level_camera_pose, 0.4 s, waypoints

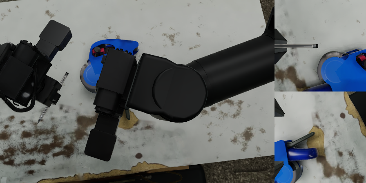R -27 629 151, 4 99 14, -96 -1 29, 78. L -207 669 156, 0 100 0, 89 0 -45, 7. Camera 758, 0 97 25, 100 0 0
R493657288504599514404499529078 L448667289500600500589500455007

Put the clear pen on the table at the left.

R483662286504598521401500516078 L443677291500600500590500456000
